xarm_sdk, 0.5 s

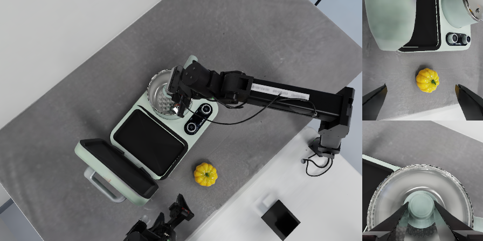R 489 -7 177, 58 35 -74, 53 -85 0, 30. L 224 225 213, 37 -47 -80, 9 -84 54, 87. Camera 303 122 909, 12 -12 -99, -66 -75 0
right.set_servo_cartesian([489.2, -7.2, 177.3, 179.7, -42.5, 31.9])
right.set_gripper_position(287)
left.set_servo_cartesian([223.7, 224.6, 212.6, 146.1, -15.6, 16.0])
left.set_gripper_position(844)

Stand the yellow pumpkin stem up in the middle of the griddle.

right.set_servo_cartesian([491.6, -5.8, 211.8, 180.2, -43.5, 31.6])
right.set_gripper_position(0)
left.set_servo_cartesian([212.4, 166.3, 171.9, 161.4, -12.9, 9.4])
left.set_gripper_position(850)
